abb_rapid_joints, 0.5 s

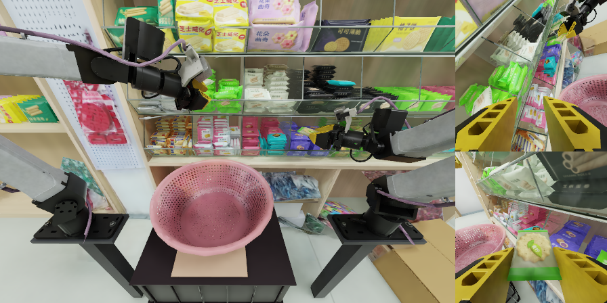R joints -14 59 10 32 -61 -12, 265 -316 164, 66 74 -14, 74 -67 -4, 54. L joints -56 71 62 -12 -4 36, 237 66 308, 58 -73 -36, -76 -32 -57, 37. Camera -251 -1 428, 83 0 -55, 0 -100 0
T_ROB_R: MoveAbsJ [-14.1,58.9,10.2,32.2,-61.4,-12.4], vmax, fine, tool0;
T_ROB_R: g_MoveTo 54.2;
T_ROB_L: MoveAbsJ [-56.4,71.2,61.6,-11.6,-4.4,35.9], vmax, fine, tool0;
T_ROB_L: g_MoveTo 36.9;

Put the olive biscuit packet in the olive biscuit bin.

T_ROB_R: MoveAbsJ [-33.2,61.8,8.3,37.8,-65.5,-12.4], vmax, fine, tool0;
T_ROB_R: g_MoveTo 51.6;
T_ROB_L: MoveAbsJ [-61.1,76.5,74.0,-21.8,-24.6,43.4], vmax, fine, tool0;
T_ROB_L: g_MoveTo 33.1;
